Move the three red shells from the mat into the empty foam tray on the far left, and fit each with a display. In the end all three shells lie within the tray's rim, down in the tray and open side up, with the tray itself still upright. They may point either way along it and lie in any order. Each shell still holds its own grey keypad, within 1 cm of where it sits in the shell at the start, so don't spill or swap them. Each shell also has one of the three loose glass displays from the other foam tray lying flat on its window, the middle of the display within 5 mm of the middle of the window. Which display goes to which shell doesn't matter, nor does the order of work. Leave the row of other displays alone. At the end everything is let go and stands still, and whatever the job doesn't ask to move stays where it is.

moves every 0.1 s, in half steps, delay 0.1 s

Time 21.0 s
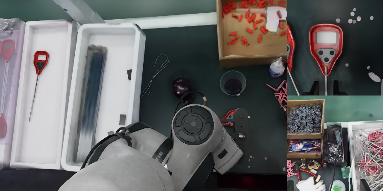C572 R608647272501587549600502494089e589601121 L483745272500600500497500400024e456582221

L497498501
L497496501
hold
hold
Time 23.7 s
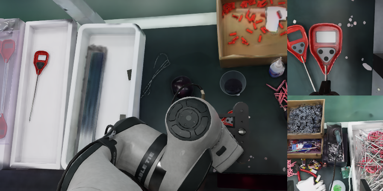C572 R608647272501587549600502494089e589601121 L484730272501600501497501400002e448575208

L495500492
L496502495
hold
hold
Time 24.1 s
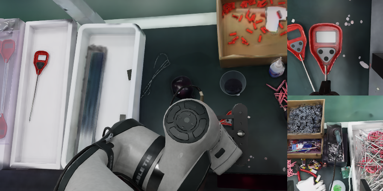C572 R608647272501587549600502494089e589601121 L483730271500600500497500400002e447575206

hold
hold
L502498504
L502498504
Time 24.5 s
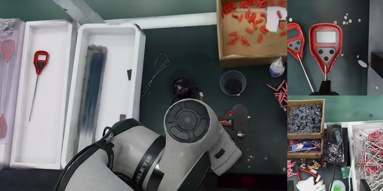C572 R608647272501587549600502494089e589601121 L483730271500600500496500400002e447575206

L502498504
hold
hold
hold
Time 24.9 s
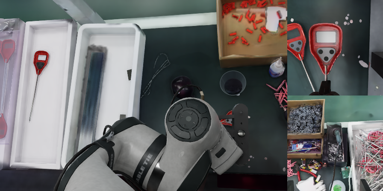C572 R608647272501587549600502494089e589601121 L483730271500600500496500400002e447575206

hold
hold
L500482500
L500464500500496500497
L497426501501488498497
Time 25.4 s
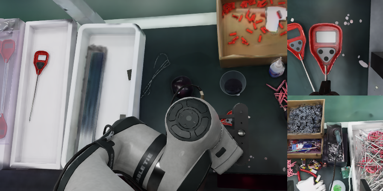C572 R608647272501587549600502494089e589601121 L483729271499600499497499400002e446574204

L493392503501478498497
L463364510501464498497
L434348518504452498497
L388376531504440498497
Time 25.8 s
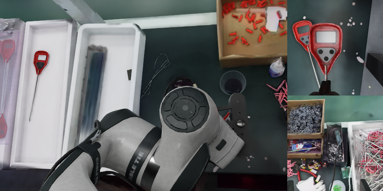C572 R608647272501587549600502494089e589601121 L481716273499600498509498400002e441573195

L352408539504434498497
L332452545503428499497
L327484544501424498497
L333502546500422500497
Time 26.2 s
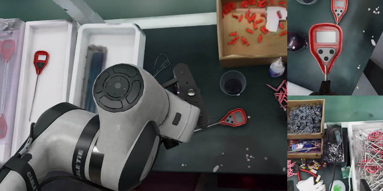C572 R608647272501587549600502494089e589601121 L457701280500600500546500411002e433572182

L341508546500422500497
L344508552500422500497
L345508558499422502497
L339512564499422502497
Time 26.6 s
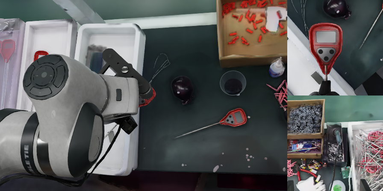C572 R608647272501587549600502494089e589601121 L433701285501600501578500437002e432572183

L335514566499422502497
L330516570496422502497
L327516571497424501497
L329518572497430501497
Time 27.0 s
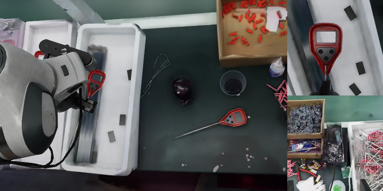C572 R608647272501587549600502494089e589601121 L408700293500600501596500473002e431573192

L334520572498436499497
L364540565497448498497
L391560559497458498497
L439578544497472498497
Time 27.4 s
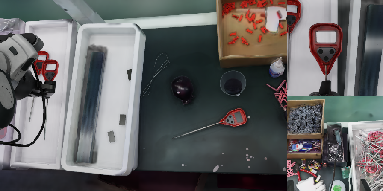C572 R608647272501587549600502494089e589601121 L385702299499600501600501501002e429575205

L473586535499482497497
L495584530501490498497
L503578525503494499497
L508570524506496499497
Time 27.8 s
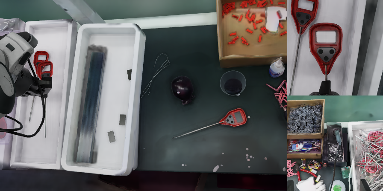C572 R608647272501587549600502494089e589601121 L382710301500600497600500508002e428577214

L509564523507496500497
L508554521507498500497
L505546518507498500497
L505536515507498500497
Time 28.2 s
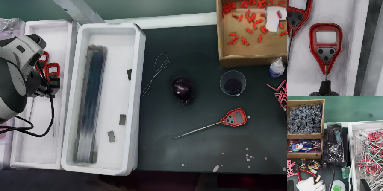C572 R608647272501587549600502494089e589601121 L383718302500600497600501509002e427579220

L503530514507498500497
L504524512507498500497
L504520512507498500497
L504520512507498497497
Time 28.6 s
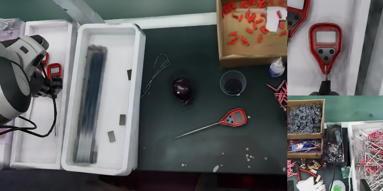C572 R608647272501587549600502494089e589601121 L384719302499600497600501509002e427580222

L502520511507498497497
L502520511506498499497
L499518509
L500514504
L499506502
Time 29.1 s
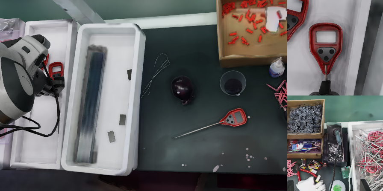C572 R608647272501587549600502494089e589601121 L384722304500600499599500510002e427581223

hold
hold
hold
hold
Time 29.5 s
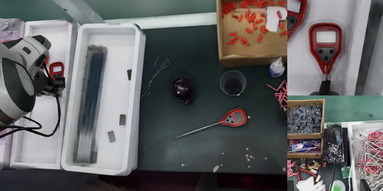C572 R608647272501587549600502494089e589601121 L384722304500600499600500510002e427581223

hold
hold
hold
hold
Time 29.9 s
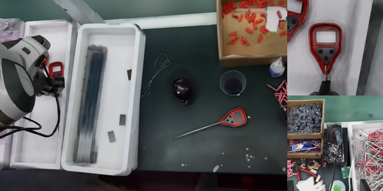C572 R608647272501587549600502494089e589601121 L384722304500600500600500510002e427581223

hold
L501498498500502500514
L501498498500502500509
L501498498500500500508
hold
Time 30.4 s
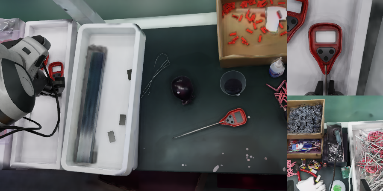C572 R608647272501587549600502494089e589601121 L384722304500600500600500509011e427581223

L501482498
L501466498
L506430499500506500500
L510398495500512500500
